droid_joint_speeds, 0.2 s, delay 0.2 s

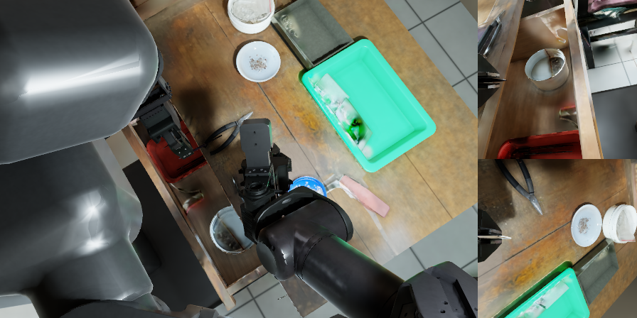R joints -92 -42 148 -133 -73 3 -43, 301 -63 99, 47 49 -74, 84 -52 19, 2. L joints 7 56 -50 -131 -84 -30 -37, 160 43 45, 14 -58 -80, 21 81 -55, 5. Camera 126 -227 961, 13 21 -97, 85 -52 0

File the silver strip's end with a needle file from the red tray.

[-0.12, 0.00, 0.15, 0.06, 0.42, 0.00, 0.22, 1.00, -0.07, -0.24, -0.04, 0.19, -0.38, 0.13, 0.31, 1.00]
